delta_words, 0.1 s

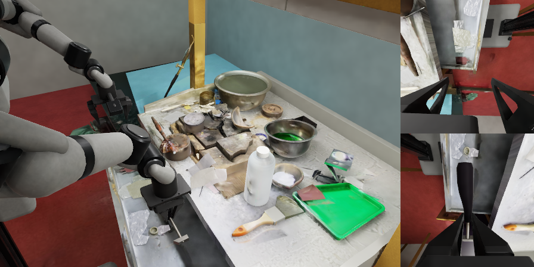R -77 581 488, 2 100 1, 87 -2 48, 16. L -301 550 876, 1 100 -1, -89 0 -46, 89. Camera 839, 0 57 82, 100 0 0

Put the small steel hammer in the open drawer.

R left 24 down 28 near 19 tipnear 1 cw 2 tipleft 1 close 16 L open 1
